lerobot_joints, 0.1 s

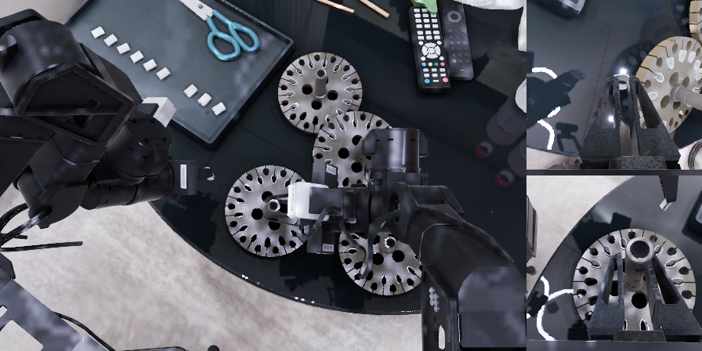R joints 34 155 -113 23 55 -85, 326 87 88, -36 80 -48, 83 51 22, 17. L joints -22 136 -9 -88 -1 -49, 314 206 67, 63 -26 -74, 26 -82 51, 8. Camera 142 -25 777, 29 21 -93, 58 -82 0
{"right_j1.pos": 34.2, "right_j2.pos": 155.0, "right_j3.pos": -112.7, "right_j4.pos": 22.6, "right_j5.pos": 55.2, "right_j6.pos": -84.5, "right_grip.pos": 17, "left_j1.pos": -22.3, "left_j2.pos": 136.4, "left_j3.pos": -8.7, "left_j4.pos": -87.7, "left_j5.pos": -0.5, "left_j6.pos": -48.7, "left_grip.pos": 8}

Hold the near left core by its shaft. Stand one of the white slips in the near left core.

{"right_j1.pos": 34.2, "right_j2.pos": 155.0, "right_j3.pos": -112.7, "right_j4.pos": 22.6, "right_j5.pos": 55.2, "right_j6.pos": -84.5, "right_grip.pos": 8, "left_j1.pos": -30.8, "left_j2.pos": 136.1, "left_j3.pos": -8.7, "left_j4.pos": -87.4, "left_j5.pos": 5.7, "left_j6.pos": -44.3, "left_grip.pos": 2}
